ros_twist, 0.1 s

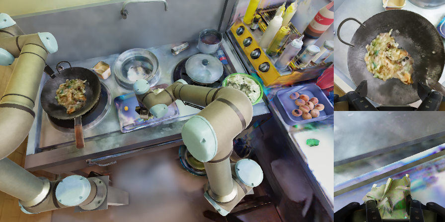R 408 55 37, 1 0 -100, 15 99 0, 44. L 577 549 291, 0 -1 -100, -64 -77 0, 87. Camera -105 -26 1051, 47 -3 -88, -9 -100 -2

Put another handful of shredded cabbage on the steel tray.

right_twist: {linear: {x: 0.000, y: 0.000, z: 0.000}, angular: {x: 0.00, y: 0.00, z: 0.00}}
right_gripper: {position: 0.060}
left_twist: {linear: {x: 0.000, y: 0.000, z: 0.000}, angular: {x: 0.00, y: 0.00, z: 0.00}}
left_gripper: {position: 0.087}
